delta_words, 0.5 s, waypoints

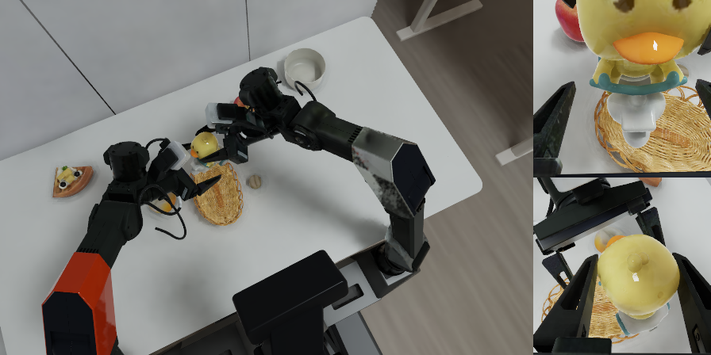R -129 698 292, -89 42 -16, -17 1 98, 54. L -139 764 281, 66 50 56, 64 1 -77, 92. Camera 901, 0 95 31, 100 0 0

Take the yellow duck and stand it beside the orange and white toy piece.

R close 40 L down 1 away 1 tipaway 0 close 75
